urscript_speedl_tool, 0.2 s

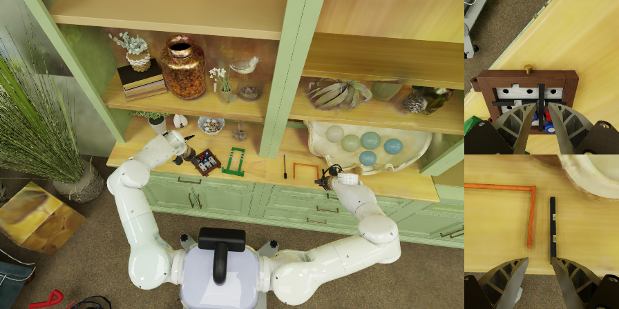R 498 1172 577, 4 87 49, 100 0 -8, 24. L -191 1163 705, 26 94 22, -63 -1 78, 13. Camera 1222, 1 84 54, 100 -1 0

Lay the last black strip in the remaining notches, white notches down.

speedl(in_tool([-0.011, 0.069, -0.003, -0.04, 0.01, 0.06]), a=5) # right
rq_move(175) # right
speedl(in_tool([0.000, 0.000, 0.000, 0.00, 0.00, 0.00]), a=5) # left
rq_move(214) # left
